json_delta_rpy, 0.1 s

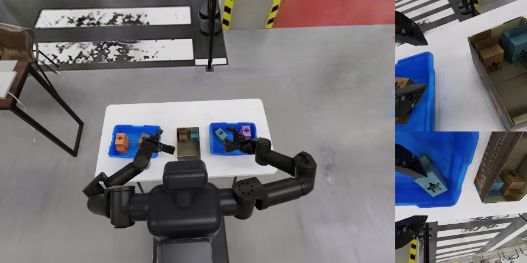R 492 -268 140, 69 39 -60, 66 -2 75, 69. L 489 162 141, 62 -7 -78, -72 35 -60, 69. Camera -140 -38 1397, 46 -3 -89, -5 -100 1

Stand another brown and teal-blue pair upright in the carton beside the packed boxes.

{"right": {"position": {"x": -1.1, "y": -0.8, "z": -2.1}, "rotation": {"roll": 2.3, "pitch": 1.2, "yaw": -1.2}}, "left": {"position": {"x": -2.6, "y": 7.7, "z": -2.3}, "rotation": {"roll": -3.0, "pitch": 0.2, "yaw": 2.8}}}
